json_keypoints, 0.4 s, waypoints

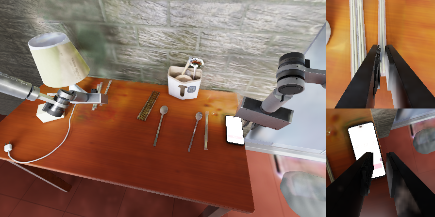R 583 -289 100, 32 -12 -94, -35 -94 0, 19. L 733 428 19, 64 6 -76, 9 -100 0, 7. Base. Head 6 48. Camera 174 4 621, 66 9 -74, 12 -99 -2
{"right": {"points": [543.8, -274.9, 212.9, 589.4, -271.2, 100.3, 575.7, -307.4, 100.2]}, "left": {"points": [655.9, 421.7, 111.0, 734.1, 415.0, 19.2, 731.8, 441.9, 19.2]}, "base": [0.0, 0.0, 0.000], "head": [0.105, 0.837]}

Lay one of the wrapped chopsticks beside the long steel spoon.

{"right": {"points": [543.9, -274.8, 212.9, 589.4, -271.5, 100.3, 575.8, -307.2, 100.2]}, "left": {"points": [657.0, 420.1, 134.1, 735.1, 416.5, 42.5, 733.4, 436.4, 42.5]}}
